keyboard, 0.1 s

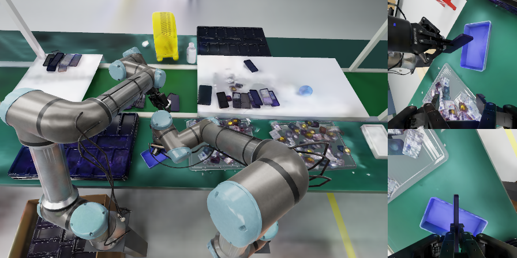R -133 917 508, -11 98 15, -51 8 -86, 8. L -119 832 671, 47 75 -47, -52 67 53, 67. Camera 1039, 2 82 57, 100 -3 0

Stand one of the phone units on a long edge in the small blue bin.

R> i1 q10 l2 x8 L> x1
